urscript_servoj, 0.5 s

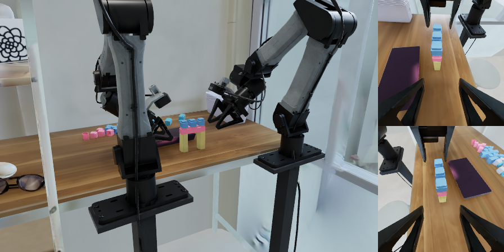R joints 0 70 29 -36 -51 -71, 194 -99 85, 15 78 -61, 98 -21 -3, 66. L joints -6 94 46 -47 52 92, 212 71 72, -15 -78 -61, -99 14 6, 66. Camera -516 413 370, 82 -48 -32, -50 -86 0
servoj([-0.0038, 1.2151, 0.5072, -0.6363, -0.8937, -1.2434]) # right
rq_move(84) # right
servoj([-0.1126, 1.6334, 0.7980, -0.8278, 0.9135, 1.6094]) # left
rq_move(84) # left

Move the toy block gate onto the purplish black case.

servoj([0.0044, 1.2188, 0.5068, -0.6305, -0.9304, -1.2543]) # right
rq_move(87) # right
servoj([-0.1202, 1.6328, 0.8119, -0.8135, 0.9536, 1.6301]) # left
rq_move(86) # left
